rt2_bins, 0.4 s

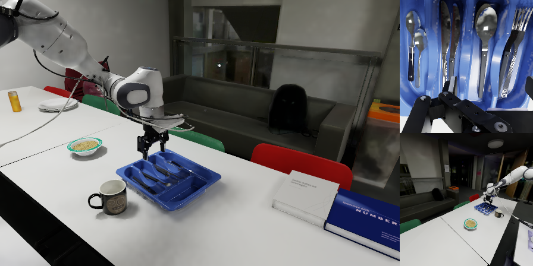R 616 -209 126, -1 -2 -100, -100 3 1, 88. Camera -8 -841 624, 76 51 -41, 57 -82 2

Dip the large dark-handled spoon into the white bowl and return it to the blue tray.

1 128 128 128 128 128 128 0
